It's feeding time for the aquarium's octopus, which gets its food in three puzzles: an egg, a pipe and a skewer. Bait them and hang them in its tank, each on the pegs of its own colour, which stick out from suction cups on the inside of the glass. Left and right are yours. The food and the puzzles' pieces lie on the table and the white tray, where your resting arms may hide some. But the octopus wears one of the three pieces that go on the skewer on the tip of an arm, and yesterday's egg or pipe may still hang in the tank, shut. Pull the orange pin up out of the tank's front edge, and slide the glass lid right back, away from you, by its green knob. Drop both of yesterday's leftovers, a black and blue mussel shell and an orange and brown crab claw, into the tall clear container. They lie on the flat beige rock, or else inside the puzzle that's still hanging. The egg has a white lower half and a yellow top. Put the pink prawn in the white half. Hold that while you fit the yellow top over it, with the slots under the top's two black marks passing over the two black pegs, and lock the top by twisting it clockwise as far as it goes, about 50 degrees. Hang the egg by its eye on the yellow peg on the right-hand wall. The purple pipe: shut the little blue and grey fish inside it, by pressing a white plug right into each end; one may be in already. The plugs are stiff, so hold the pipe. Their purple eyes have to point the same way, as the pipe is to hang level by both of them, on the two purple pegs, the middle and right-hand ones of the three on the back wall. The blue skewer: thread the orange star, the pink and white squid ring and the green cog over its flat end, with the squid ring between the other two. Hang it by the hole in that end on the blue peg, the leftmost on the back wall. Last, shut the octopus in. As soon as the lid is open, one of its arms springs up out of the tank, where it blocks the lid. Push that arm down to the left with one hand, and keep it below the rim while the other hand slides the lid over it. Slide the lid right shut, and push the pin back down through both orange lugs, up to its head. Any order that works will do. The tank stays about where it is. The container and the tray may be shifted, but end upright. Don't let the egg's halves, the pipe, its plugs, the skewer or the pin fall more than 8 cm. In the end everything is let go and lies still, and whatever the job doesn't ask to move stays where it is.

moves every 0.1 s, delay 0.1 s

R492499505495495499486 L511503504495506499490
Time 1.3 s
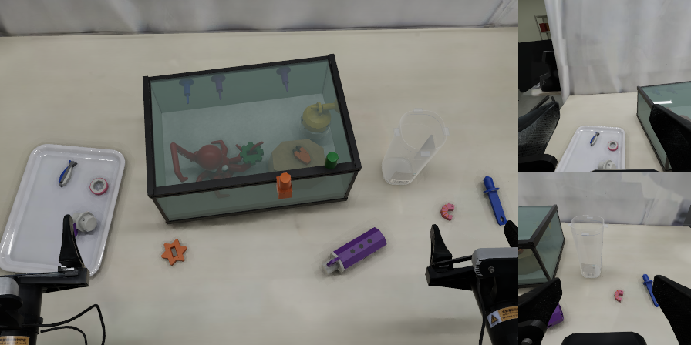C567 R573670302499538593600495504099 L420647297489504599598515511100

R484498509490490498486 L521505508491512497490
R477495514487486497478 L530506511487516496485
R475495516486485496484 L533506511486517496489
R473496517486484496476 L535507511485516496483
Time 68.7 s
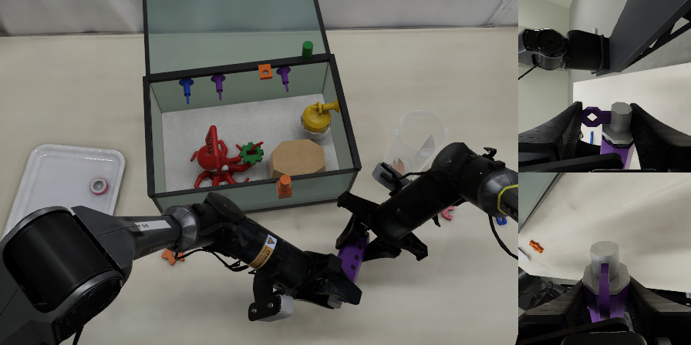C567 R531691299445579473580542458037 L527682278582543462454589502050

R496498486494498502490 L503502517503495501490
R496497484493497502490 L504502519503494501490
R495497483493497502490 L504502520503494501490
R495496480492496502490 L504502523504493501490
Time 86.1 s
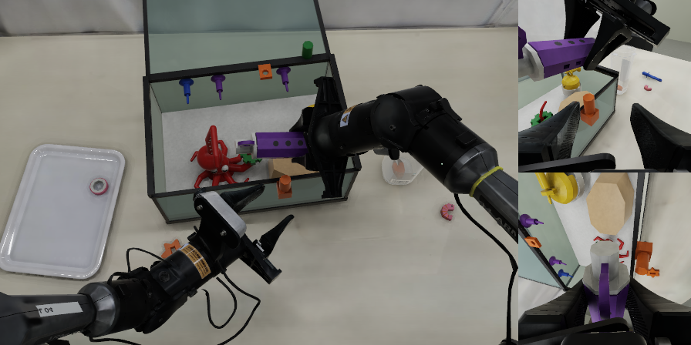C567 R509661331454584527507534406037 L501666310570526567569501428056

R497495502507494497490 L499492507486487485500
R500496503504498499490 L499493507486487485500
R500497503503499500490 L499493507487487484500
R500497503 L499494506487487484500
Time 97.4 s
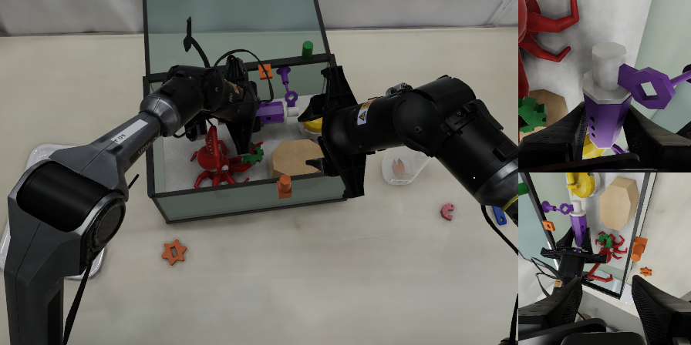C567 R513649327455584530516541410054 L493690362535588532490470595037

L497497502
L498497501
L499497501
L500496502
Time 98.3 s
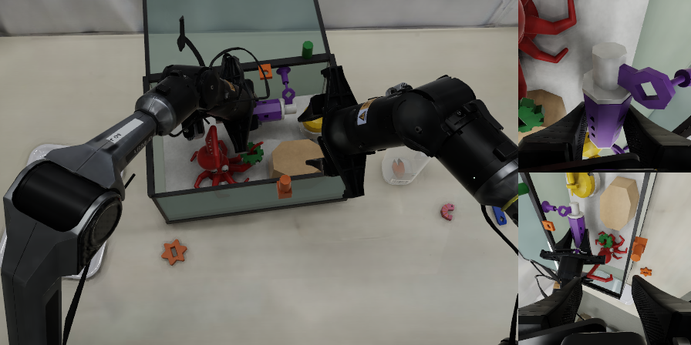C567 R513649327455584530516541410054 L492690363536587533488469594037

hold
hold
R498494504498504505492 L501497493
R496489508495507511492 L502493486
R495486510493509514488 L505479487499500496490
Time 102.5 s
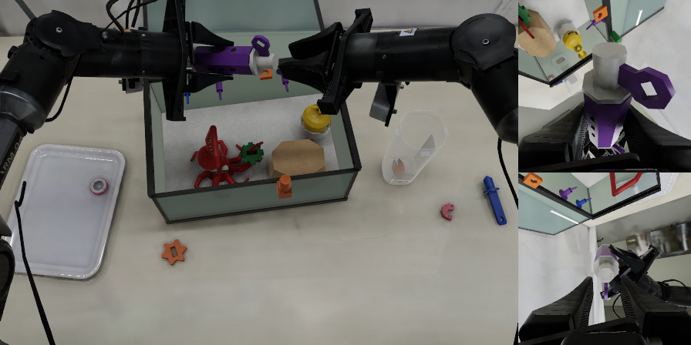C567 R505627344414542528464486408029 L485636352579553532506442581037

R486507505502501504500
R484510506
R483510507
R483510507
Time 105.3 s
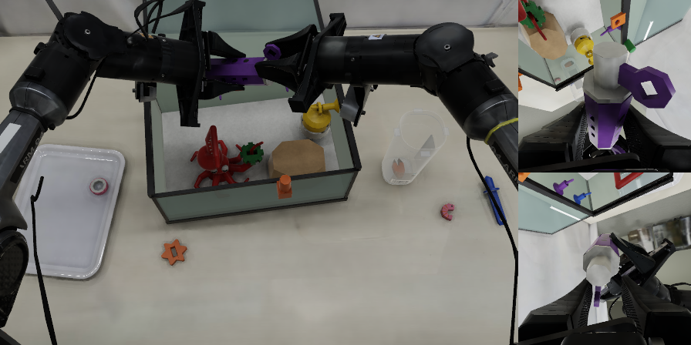C567 R498631348413539529463485409032 L490644351574561526507454589037

R527489485501499499506 L494532523493485508490
R530488484501499499506 L492535528494483509490
R527490485 L491531527496484508490
R518494489 L493534525496484509490
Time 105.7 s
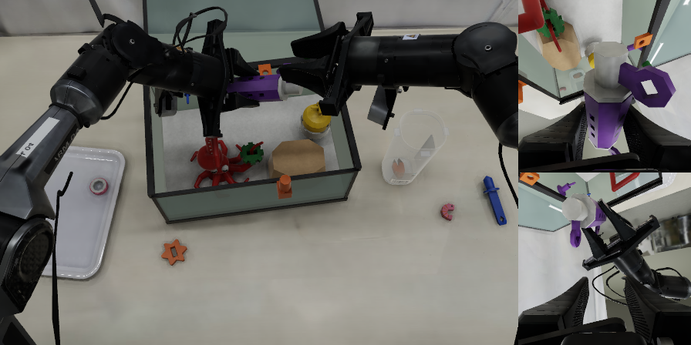C567 R506627344412538529463485408039 L494656352567571523503466594037

R509499493 L494536526497484510490
R506501494 L494534526498484509490
R505501495 L493537526499485510490
R505501495 L491538526501486510490
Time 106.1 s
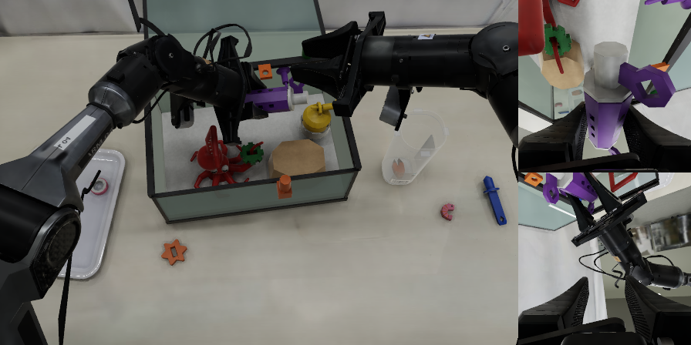C567 R509626343412537529463485408039 L496668354557579523496474597037

R505501496 L490535527502487510490
R504501497 L489524524504489507490
R503500498 L487519523505491506490
L486516523506493505490
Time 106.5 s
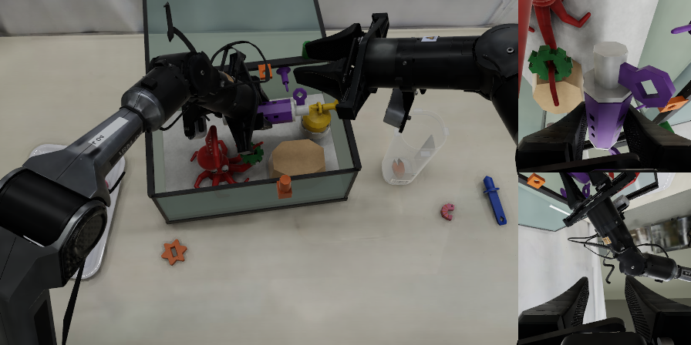C567 R510626343412538529463486408039 L497679356547585524491477597037

L485516522506494506490
L485515521506494505490
L486512520506495504490
L486509520506495503490
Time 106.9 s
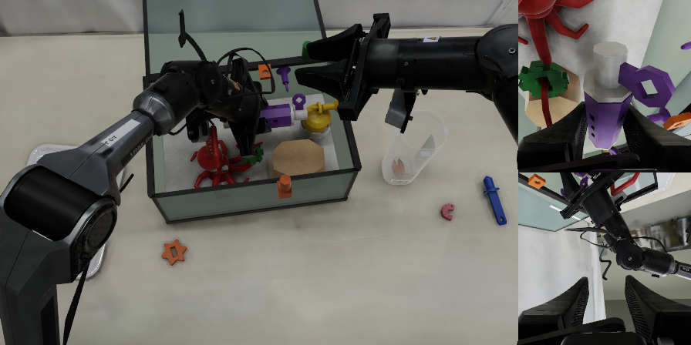C567 R510626342412538529464486408039 L497685357542587526491475596037

L486509519505495503490
L486510519505495503490
L487510518505495503490
L489509518505495502490
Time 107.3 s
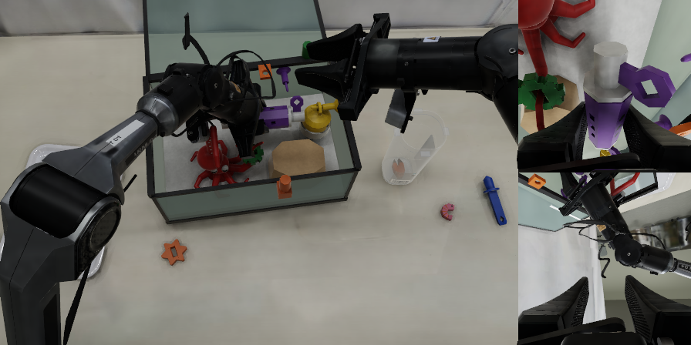C567 R510626342412538529463486408039 L496687358539588527492474596037

L490506517505495501490
L491505516504495501490
L492504516504495500490
L492503515504496500490
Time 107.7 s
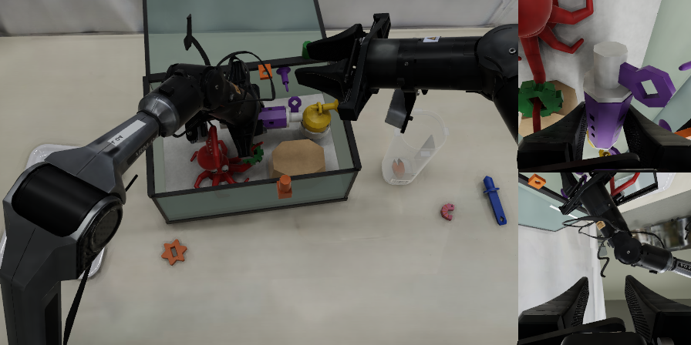C567 R510626342412538529463486408039 L495688359537589528491474596037

L492503515504496500490
L493503515504496500490
L493502514504496500490
L495501511503497500490
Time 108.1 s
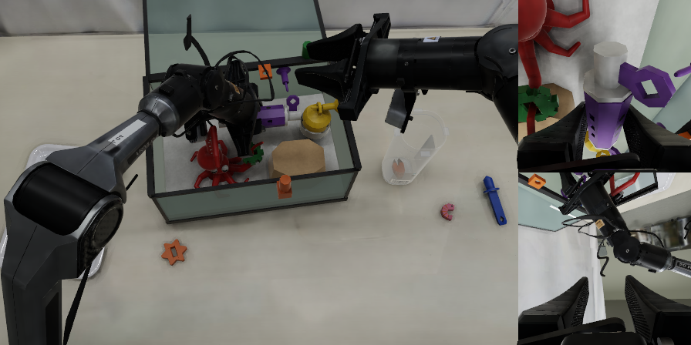C567 R510626342412538529463486408039 L494689361536588530490472596037

L497499505
L497498502
L498497501
L498497501
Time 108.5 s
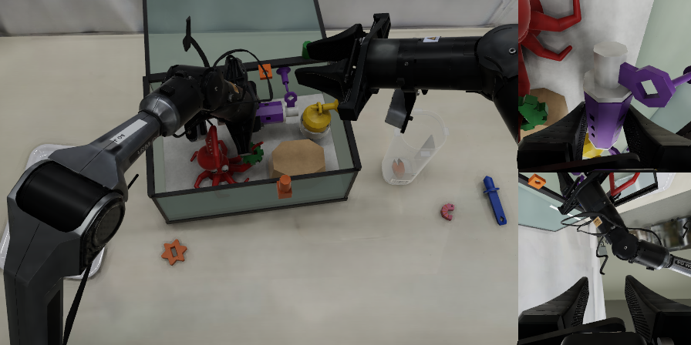C567 R510626342412538529463486408039 L493690362535588532488471595037

R501503501506497495500 L498497501500499501490
R501505502512494491500 L498498500499498502490
R502507503517492488507 L498498500
R502507504519491486507 L499500498
R501507505519490486506 L500502496
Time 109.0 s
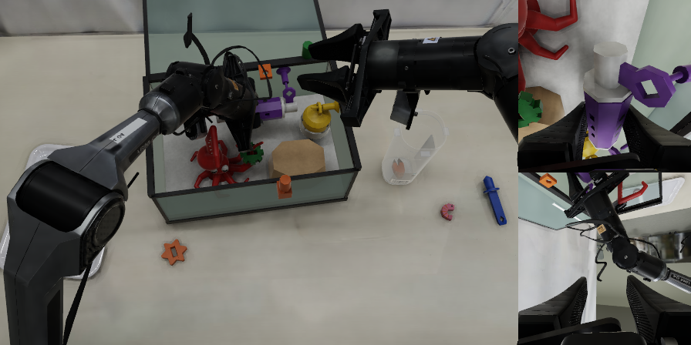C567 R511628342414543529468501405044 L493689363534588533485470594037

R501508506518490486500 L500502496
R500509506518490486505 L500502496
R499510505518489486500 L500502497
R499510506518489486506 L500501498
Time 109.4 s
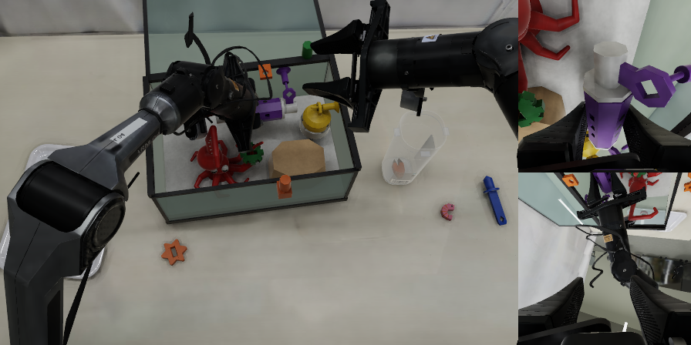C567 R513630343418549529481525405051 L493689363534588532486471595037

R499509507518489485500
R499509507517488485505
R500509507517488485500
R500509507517488486505
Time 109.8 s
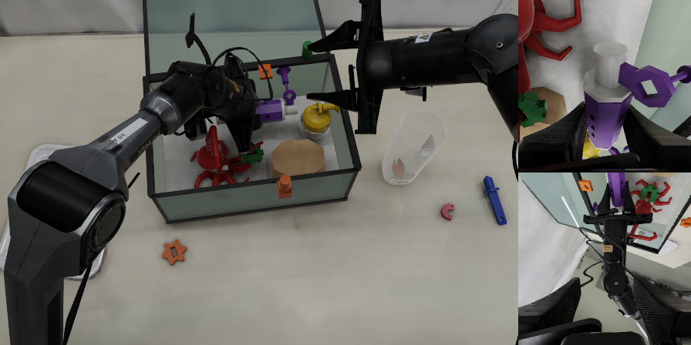C567 R513633344422556529498544410057 L493689363534589532486471595037

R499510506517487486500
R499509506517487486505
R499509507517487486500
R500509508517487485505
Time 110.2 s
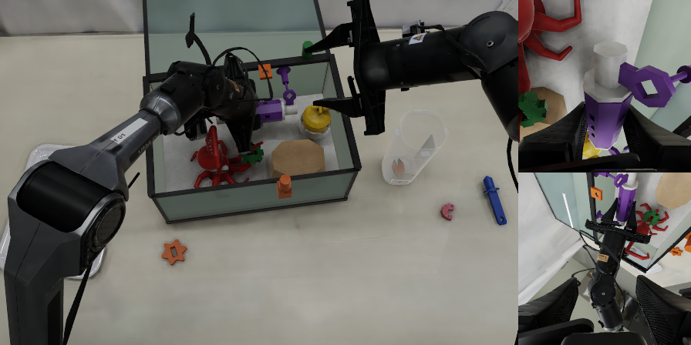C567 R514636344427562529518558421064 L493689363534589532486471595037

R500509508517486485500
R500508509517486485505
R500508509516486486500
R499508508516485486505
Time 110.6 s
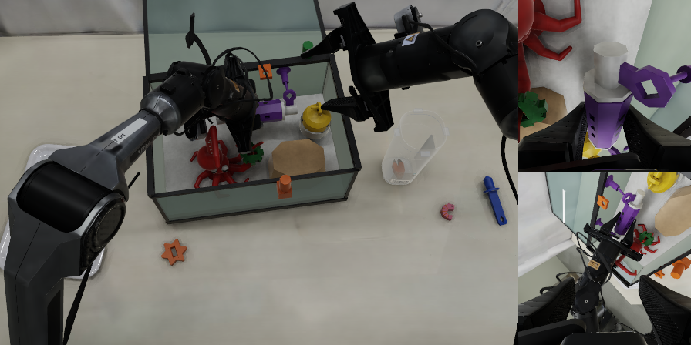C567 R515638345432568529539566437070 L493689363534589532486471595037

R500509508516485486500
R499509508516485485500
R500508509516485485500
R500508509515484486500
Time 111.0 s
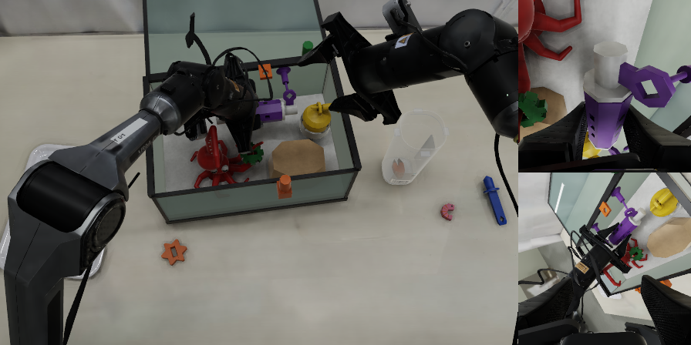C567 R516641346438573529559568456074 L493689363534589532486471595037

R500507510515484486500
R499508509515484486500
R499508508514483485500
R498505508511488490500
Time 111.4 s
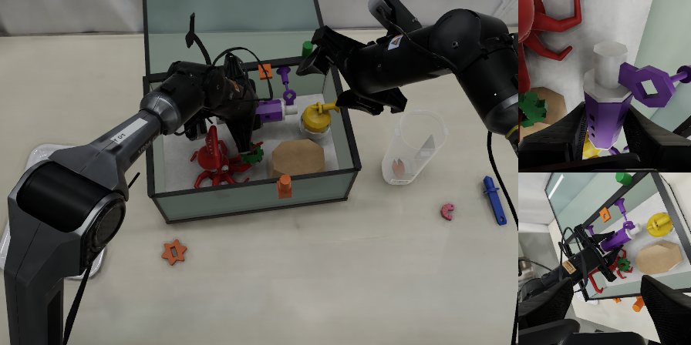C567 R517644347444578529576562480074 L493689363534589532486471595037

R497502507507494495500
R497501505503498498500
R496500505
R496500506
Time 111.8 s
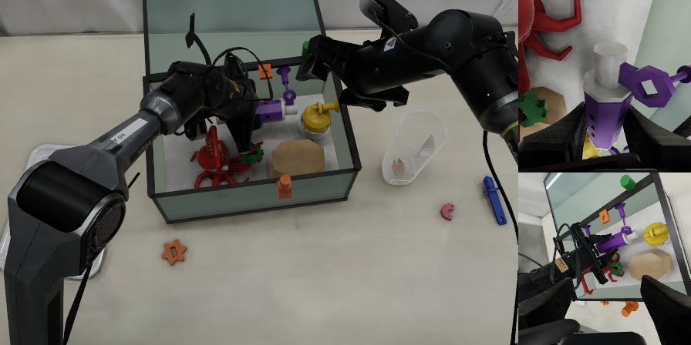C567 R518645347446579530580559487074 L493689363534589532486471595037

R496500506
R497499505
R498499504
R499498503
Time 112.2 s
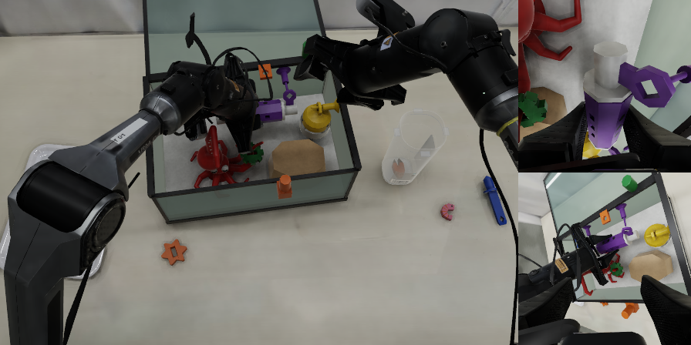C567 R517645348446579530580559488074 L493689363534589532486471595037

R499499502
hold
hold
hold
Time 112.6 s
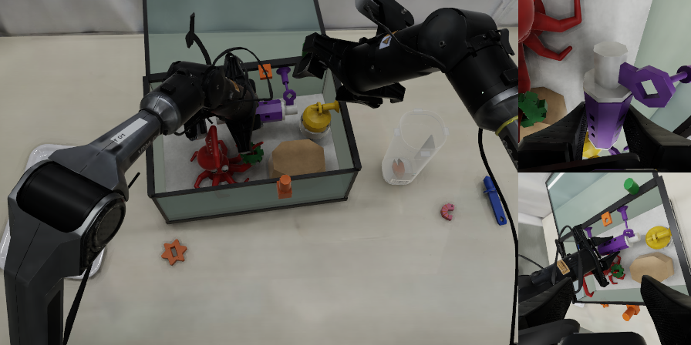C567 R516645349446579530580559488074 L493689363534589532486471595037

hold
R501503501504494496500
R502505502508489491500
R503507503510485487500
R504508503511483485500
R504508502511482485500
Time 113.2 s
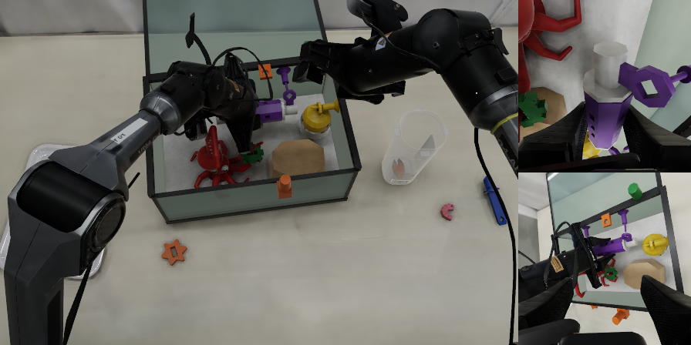C567 R517647350450581531585552502074 L493689363534589532486471595037

R504509502510482485500
R503509502510482485500
R503509502509482485500
R504509502509481485500
